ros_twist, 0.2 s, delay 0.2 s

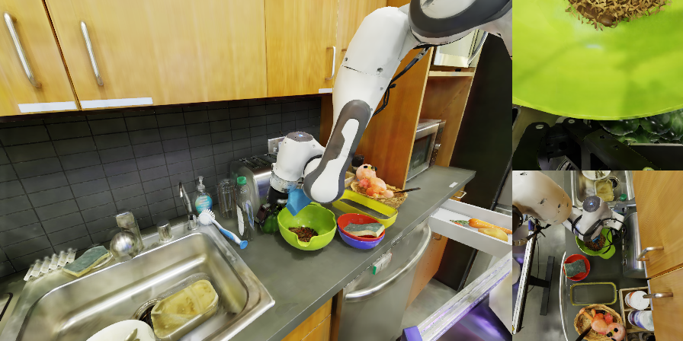R 554 281 199, 35 13 -93, -36 93 -1, 86. Camera -16 584 630, 85 -39 -35, -44 -90 -6

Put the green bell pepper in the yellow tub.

twist: {linear: {x: -0.003, y: 0.000, z: -0.001}, angular: {x: 0.00, y: 0.00, z: 0.00}}
gripper: {position: 0.087}
